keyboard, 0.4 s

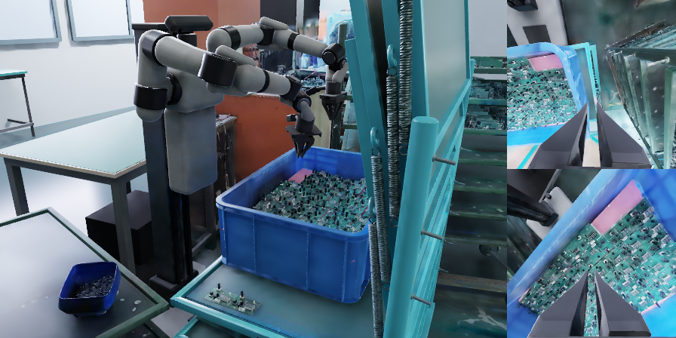R 153 424 1304, -9 98 19, 96 3 28, 10. L 299 353 1542, 3 100 2, 62 -4 78, 14. Camera 666, 0 34 94, 100 0 0

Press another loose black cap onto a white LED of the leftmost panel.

R> d29 f41 w37 e2 j1 x1
